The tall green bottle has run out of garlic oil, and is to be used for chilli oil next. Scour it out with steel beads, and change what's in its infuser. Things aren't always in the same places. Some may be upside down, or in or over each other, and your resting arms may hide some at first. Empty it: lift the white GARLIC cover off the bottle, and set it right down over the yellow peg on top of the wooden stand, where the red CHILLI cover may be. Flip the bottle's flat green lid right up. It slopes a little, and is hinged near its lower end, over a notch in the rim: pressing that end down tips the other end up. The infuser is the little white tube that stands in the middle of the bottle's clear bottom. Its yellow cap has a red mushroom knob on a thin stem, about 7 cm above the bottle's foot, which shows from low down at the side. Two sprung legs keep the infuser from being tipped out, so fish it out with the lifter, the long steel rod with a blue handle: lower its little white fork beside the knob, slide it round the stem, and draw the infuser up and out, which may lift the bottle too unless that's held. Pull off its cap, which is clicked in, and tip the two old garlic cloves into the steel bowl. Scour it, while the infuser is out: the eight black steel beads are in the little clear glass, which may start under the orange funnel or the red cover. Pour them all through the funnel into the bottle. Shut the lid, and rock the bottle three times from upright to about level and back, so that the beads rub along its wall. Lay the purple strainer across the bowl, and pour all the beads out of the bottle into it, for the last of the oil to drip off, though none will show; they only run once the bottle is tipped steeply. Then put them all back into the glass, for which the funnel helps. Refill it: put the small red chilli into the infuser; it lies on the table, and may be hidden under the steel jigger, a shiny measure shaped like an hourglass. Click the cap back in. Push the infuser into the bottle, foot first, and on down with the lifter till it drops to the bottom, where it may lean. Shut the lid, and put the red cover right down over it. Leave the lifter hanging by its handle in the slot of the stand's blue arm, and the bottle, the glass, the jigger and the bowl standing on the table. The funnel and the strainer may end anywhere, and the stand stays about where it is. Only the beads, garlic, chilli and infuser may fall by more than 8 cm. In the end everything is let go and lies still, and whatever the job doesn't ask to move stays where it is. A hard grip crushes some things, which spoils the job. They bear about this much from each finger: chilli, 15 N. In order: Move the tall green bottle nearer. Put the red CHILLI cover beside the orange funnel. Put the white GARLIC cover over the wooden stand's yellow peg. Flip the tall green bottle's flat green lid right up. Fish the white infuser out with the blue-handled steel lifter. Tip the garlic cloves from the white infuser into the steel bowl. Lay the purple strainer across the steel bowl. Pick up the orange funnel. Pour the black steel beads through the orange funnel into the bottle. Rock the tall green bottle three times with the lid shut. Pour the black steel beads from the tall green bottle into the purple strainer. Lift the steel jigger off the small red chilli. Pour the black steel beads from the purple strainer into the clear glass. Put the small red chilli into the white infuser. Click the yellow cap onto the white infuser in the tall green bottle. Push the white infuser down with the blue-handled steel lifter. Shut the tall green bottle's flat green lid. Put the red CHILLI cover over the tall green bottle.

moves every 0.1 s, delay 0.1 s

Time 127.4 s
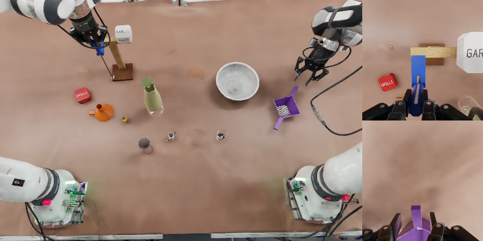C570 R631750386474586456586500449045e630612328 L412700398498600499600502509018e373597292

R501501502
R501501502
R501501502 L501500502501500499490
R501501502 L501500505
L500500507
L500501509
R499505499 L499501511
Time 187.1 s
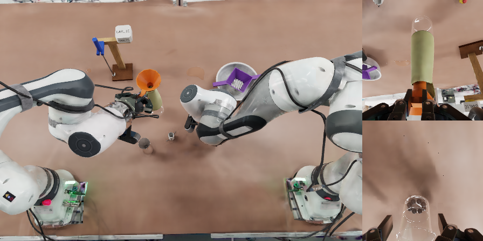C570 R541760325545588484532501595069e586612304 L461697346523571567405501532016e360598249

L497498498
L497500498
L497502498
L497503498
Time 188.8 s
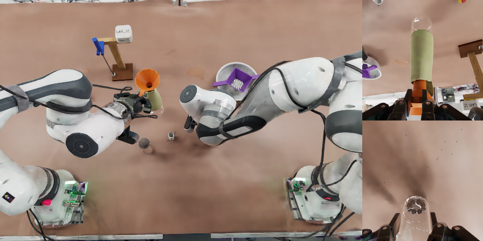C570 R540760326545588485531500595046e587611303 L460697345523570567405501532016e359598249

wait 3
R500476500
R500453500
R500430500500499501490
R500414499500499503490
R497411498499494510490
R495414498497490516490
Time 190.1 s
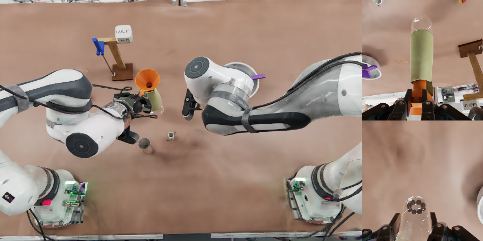C570 R531718329527596491514505599046e609598288 L460697345523570567405501532016e359598249

R463440509496484522490
R454442513496485522490
R446446516496485522490
R441449519496485521490
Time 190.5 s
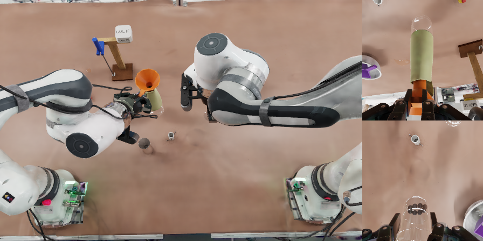C570 R519701332508599491497509600046e615596284 L460697345523570567405501532016e359598249

R444458518497487519490
R447466518497489516490
R449473517496490514490
R461483514496492510490
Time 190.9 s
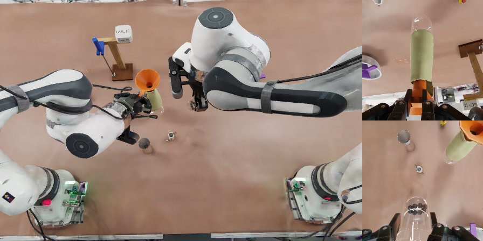C570 R505689336493599490483509598046e614596286 L460697345523570567405501532016e359598249

R460485515496493510490
R458484516497492511490
R453481517497491513490
R462483514497493511490
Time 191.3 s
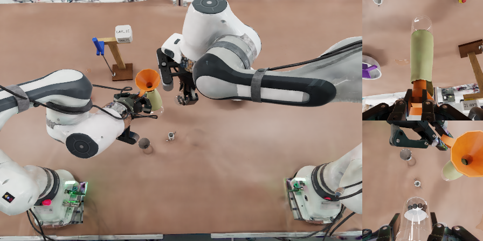C570 R495685339485598488475508596046e609598289 L460697345523570567405501532016e359598249

R460484514497493511490
R457484515497493511490
R451483517497492513490
R459486514497493511490
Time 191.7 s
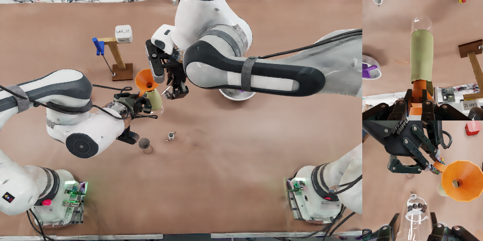C570 R484681342477596485468507595046e604600293 L460697345523570567405501532016e359598249

R456488515497493511490
R454489516497492512490
R448487517497491513490
R457489514497493511490
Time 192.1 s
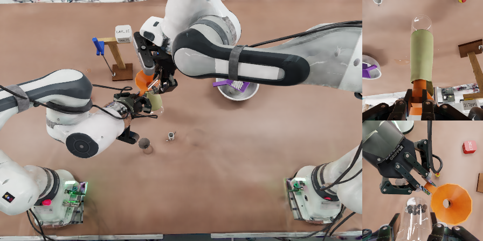C570 R474678346470594482461505592046e599603298 L460697345523570567405501532016e359598249

R455491515497493511490
R454492515497492512490
R452492515497492512490
R457493515497493511490
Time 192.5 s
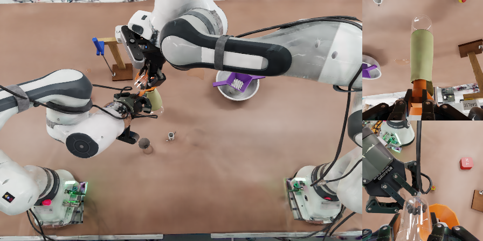C570 R463677349463591479455502589046e592608303 L461697345523570567405501532016e359598249

R467501512497495509490
R477507508498497507490
R485510505498498505490
R489509502498498505490
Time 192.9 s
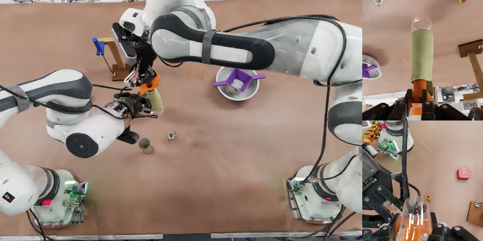C570 R456681352460589477452501588046e588613307 L461697345523570567405501532016e359598249

R491506501498498505490
R492503501498498504490
R494503501498499504490
R494503501498499504490
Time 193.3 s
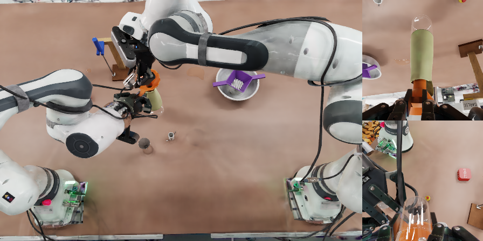C570 R455684352460589477451501587046e587614308 L461697345523570567405501532016e359598249

R494504501499499504490
R494504501499499504490
R495502500498499504490
R497500500498499504490
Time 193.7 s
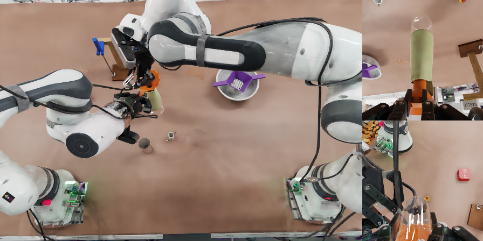C570 R454686352459588477451500587046e586615308 L461697345523570567405501532016e359598249

R497498500498499504490
R498497500499499504490
R497497499499499503490
R499498499
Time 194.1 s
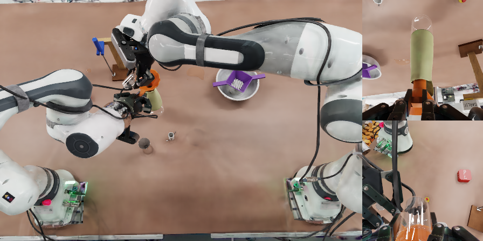C570 R453685352458587476450500587046e586615309 L461697345523570567405501532016e359598249

hold
hold
hold
hold
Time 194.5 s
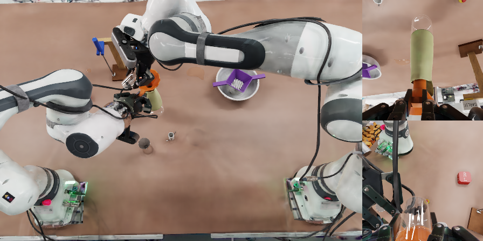C570 R453685352457587475450500587046e586615309 L461697345523570567405501532016e359598249

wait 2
R501500500498500504490
R501500500495500508490
R503501501494500511490
R505502502493501512490
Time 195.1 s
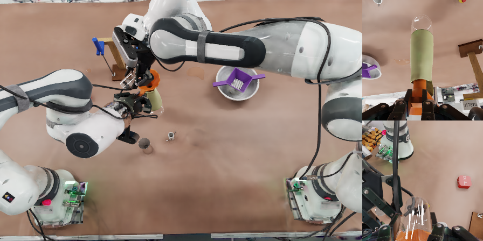C570 R452685352451582471450500586046e587615310 L461697345523570567405501532016e359598249

R506501501493501513490
R506501498493500513490
R506500497493500512490
R505500497494500512490
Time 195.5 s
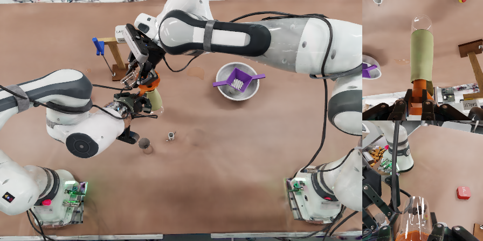C570 R452686353439571465450500587046e591614312 L461697345523570567405501532016e359598249

R505499498494500512490
R504499498493500513490
R505498498493500513490
R505497499493500513490
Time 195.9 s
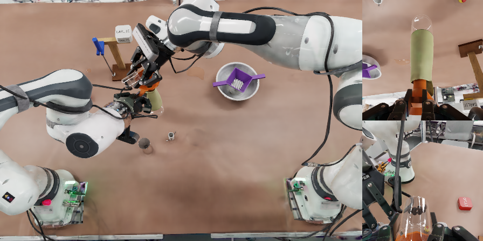C570 R453687353430559460450500587046e594613314 L461697345523570567405501532016e359598249

R505496500493500512490
R505496499493500512490
R504495498492499513490
R504495498492498514490
